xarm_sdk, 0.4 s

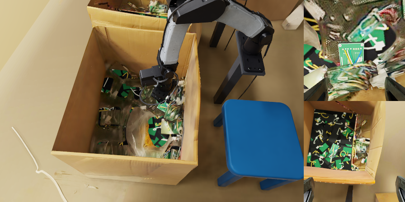R 275 -252 729, 46 2 -89, 0 -100 -2, 98. L 313 313 206, -2 0 -100, -49 -87 1, 69. Camera 335 753 1014, 3 -45 -89, -100 -8 0
right.set_servo_cartesian([274.7, -252.0, 729.3, -179.0, -27.7, -0.3])
right.set_gripper_position(850)
left.set_servo_cartesian([312.7, 312.7, 206.2, 179.5, 1.1, -29.5])
left.set_gripper_position(593)

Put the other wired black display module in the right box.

right.set_servo_cartesian([274.6, -251.9, 729.6, -179.0, -27.7, -0.2])
left.set_servo_cartesian([315.8, 320.0, 184.8, 179.8, 0.8, -29.8])
left.set_gripper_position(589)
